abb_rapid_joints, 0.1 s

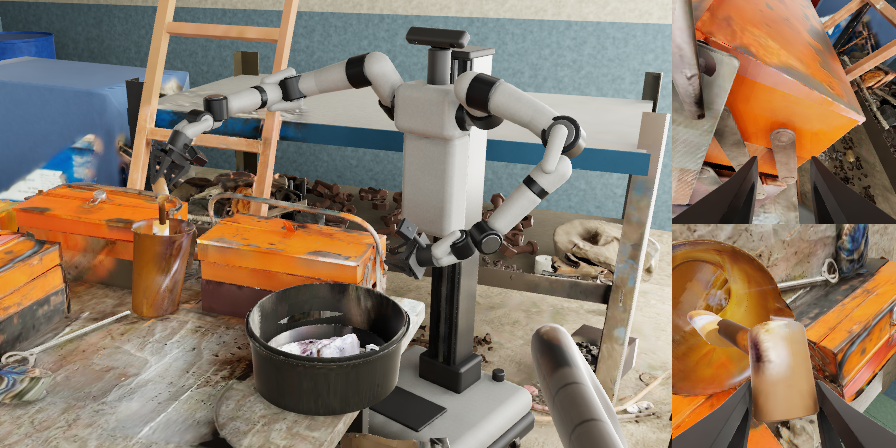R joints -46 63 -32 -88 -16 8 -53, 607 -393 328, 59 0 -80, 80 -1 59, 38. L joints -35 75 -81 -110 57 -18 -42, 277 81 158, 10 -95 -28, -86 -23 46, 33. Camera 1678 1152 887, -70 -63 -34, -67 75 0
T_ROB_R: MoveAbsJ [-46.3,62.8,-31.6,-88.2,-15.9,7.6,-52.7], vmax, fine, tool0;
T_ROB_R: g_MoveTo 37.6;
T_ROB_L: MoveAbsJ [-35.4,74.6,-81.5,-110.5,57.2,-17.9,-41.7], vmax, fine, tool0;
T_ROB_L: g_MoveTo 33.3;

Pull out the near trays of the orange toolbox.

T_ROB_R: MoveAbsJ [-42.0,57.1,-31.3,-82.0,-20.8,4.4,-47.6], vmax, fine, tool0;
T_ROB_R: g_MoveTo 0.0;
T_ROB_L: MoveAbsJ [-35.5,73.5,-81.3,-110.6,56.9,-17.8,-41.0], vmax, fine, tool0;
T_ROB_L: g_MoveTo 33.2;
